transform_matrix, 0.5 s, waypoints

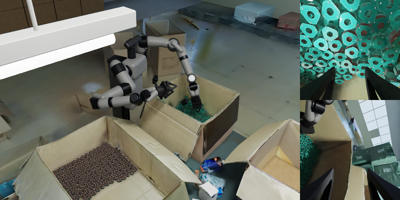R 445 -198 1221, 50 85 -19, 42 -5 91, 47. L 524 114 889, 21 12 -97, -50 87 0, 42. Base. Camera 959 -1471 2072, -39 73 -56, 88 47 0
right matrix: -0.761 0.419 0.495 0.445 0.527 -0.045 0.849 -0.198 0.378 0.907 -0.186 1.221; gripper: 0.047
left matrix: -0.840 -0.500 0.211 0.524 -0.486 0.866 0.117 0.114 -0.241 -0.005 -0.971 0.889; gripper: 0.042
base: 0.000 0.000 0.000

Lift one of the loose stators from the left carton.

right matrix: -0.762 0.418 0.495 0.445 0.527 -0.045 0.849 -0.198 0.377 0.907 -0.186 1.221; gripper: 0.048
left matrix: -0.460 -0.865 0.199 0.553 -0.847 0.495 0.192 0.120 -0.265 -0.080 -0.961 0.886; gripper: 0.043
base: 0.000 0.000 -0.001
